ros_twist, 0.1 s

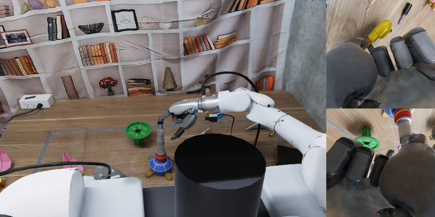R 517 -20 165, -27 43 -86, -79 -61 -5, 44, tips -35 -146 229, -32 -197 229, -7 -148 128, 12 -151 122, 32 -151 116. L 365 161 37, 8 3 -100, 98 -17 8, 5, tips -35 160 224, -36 172 225, -12 147 136, 10 150 133, 29 151 125. Camera -204 71 813, 80 -8 -59, -10 -99 0

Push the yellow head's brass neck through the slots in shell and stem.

right_twist: {linear: {x: 0.000, y: 0.000, z: 0.000}, angular: {x: 0.00, y: 0.00, z: 0.00}}
right_gripper: {position: 0.047}
right_thumb: {thumb_x: 0.000, thumb_y: 0.000, thumb_z: 0.000}
right_index: {index_x: 0.000, index_y: 0.000, index_z: 0.000}
right_middle: {middle_x: 0.000, middle_y: 0.000, middle_z: 0.000}
right_ring: {ring_x: 0.000, ring_y: 0.000, ring_z: 0.000}
right_little: {little_x: 0.000, little_y: 0.000, little_z: 0.000}
left_twist: {linear: {x: 0.011, y: 0.012, z: 0.011}, angular: {x: 0.00, y: 0.00, z: 0.00}}
left_gripper: {position: 0.000}
left_thumb: {thumb_x: 0.000, thumb_y: 0.000, thumb_z: 0.000}
left_index: {index_x: 0.000, index_y: 0.000, index_z: 0.000}
left_middle: {middle_x: 0.000, middle_y: 0.000, middle_z: 0.000}
left_ring: {ring_x: 0.000, ring_y: 0.000, ring_z: 0.000}
left_little: {little_x: 0.000, little_y: 0.000, little_z: 0.000}
